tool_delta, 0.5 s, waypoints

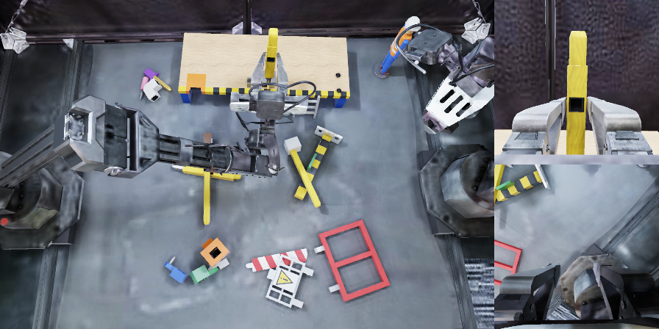R 339 575 273, 0 100 0, 76 0 65, 39. L 51 623 431, 6 -24 97, 100 -3 -7, 19. Camera 787, 0 95 31, 100 0 0

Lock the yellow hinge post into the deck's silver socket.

R500500500500500500501 L490500497501500500481
